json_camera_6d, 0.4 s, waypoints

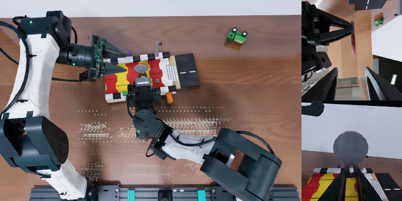R -24 -76 668, -6 -94 34, 99 -9 -8, 17. L -79 -107 593, 92 9 37, -4 -95 32, 45. Camera 794, -2 -35 -93
{"right": {"position": [-0.024, -0.076, 0.668], "rotation": [-0.102, -0.335, -0.937, 0.993, -0.090, -0.076], "gripper": 0.017}, "left": {"position": [-0.079, -0.107, 0.593], "rotation": [-0.382, 0.312, 0.870, -0.039, -0.946, 0.322], "gripper": 0.045}}

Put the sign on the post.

{"right": {"position": [-0.024, -0.076, 0.668], "rotation": [-0.103, -0.335, -0.936, 0.993, -0.090, -0.077], "gripper": 0.011}, "left": {"position": [-0.086, -0.104, 0.608], "rotation": [-0.398, 0.331, 0.856, -0.056, -0.940, 0.338], "gripper": 0.045}}
